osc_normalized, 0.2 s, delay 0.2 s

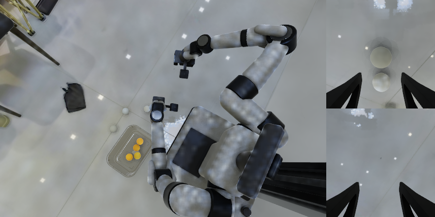R 369 -367 238, 15 -2 -99, 88 45 12, 53. L 375 -122 85, 9 -6 -99, -42 90 -10, 53. Camera 193 118 1239, 13 -21 -97, -86 -51 0

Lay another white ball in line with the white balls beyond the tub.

[0.000, 0.000, 0.000, 0.004, -0.001, 0.005, -0.19, 0.014, -0.002, -0.066, 0.000, 0.000, 0.000, -0.18]
